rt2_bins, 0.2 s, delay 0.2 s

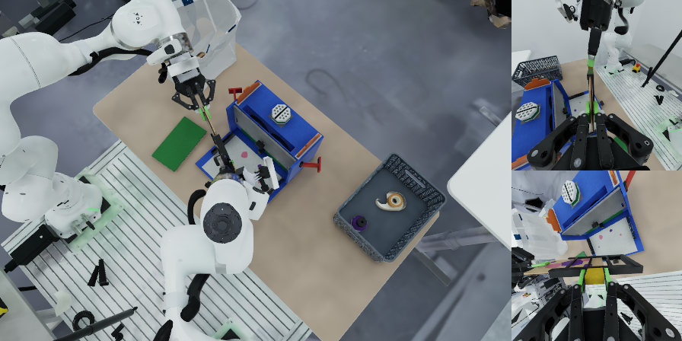R 407 -33 301, 41 36 -84, -30 -81 -50, 35. L 471 133 308, -31 -82 -48, -93 36 -1, 6. Camera 255 -259 1183, 21 20 -96, 68 -73 0

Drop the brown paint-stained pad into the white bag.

0 128 128 128 128 128 128 255 131 136 133 128 128 128 255
